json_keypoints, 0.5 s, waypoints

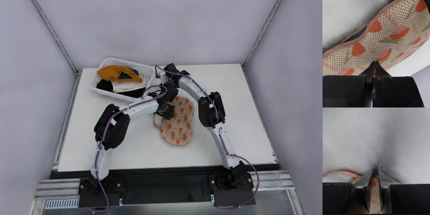R 487 -28 22, 26 37 -89, 64 -76 -13, 11. L 344 -47 55, 33 -18 -93, 78 -51 37, 0. Camera -163 19 953, 53 -1 -85, -3 -100 -1
{"right": {"points": [455.8, -72.6, 128.8, 476.6, -16.3, 23.7, 496.7, -40.0, 19.7]}, "left": {"points": [304.9, -26.1, 166.7, 352.1, -52.3, 59.0, 336.6, -42.1, 51.6]}}

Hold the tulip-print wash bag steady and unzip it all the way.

{"right": {"points": [445.5, -76.7, 108.0, 450.0, -19.9, 1.9, 465.3, -32.2, -2.1]}, "left": {"points": [298.7, -19.7, 146.1, 339.7, -39.3, 34.6, 323.8, -28.7, 28.7]}}
